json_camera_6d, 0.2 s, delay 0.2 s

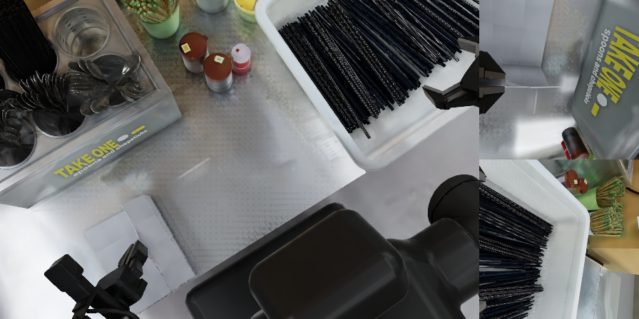R 364 -177 1108, -66 -39 64, 60 -79 14, 107. L -194 175 1128, 17 -55 82, 73 -48 -48, 9. Camera 1302, 0 -15 -99
{"right": {"position": [0.364, -0.177, 1.108], "rotation": [-0.454, -0.478, -0.752, 0.602, -0.786, 0.136], "gripper": 0.107}, "left": {"position": [-0.194, 0.175, 1.128], "rotation": [-0.660, -0.679, -0.322, 0.732, -0.483, -0.481], "gripper": 0.009}}

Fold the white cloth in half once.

{"right": {"position": [0.364, -0.177, 1.108], "rotation": [-0.454, -0.478, -0.752, 0.602, -0.786, 0.136], "gripper": 0.107}, "left": {"position": [-0.249, 0.205, 1.156], "rotation": [-0.681, -0.666, -0.304, 0.703, -0.480, -0.524], "gripper": 0.000}}
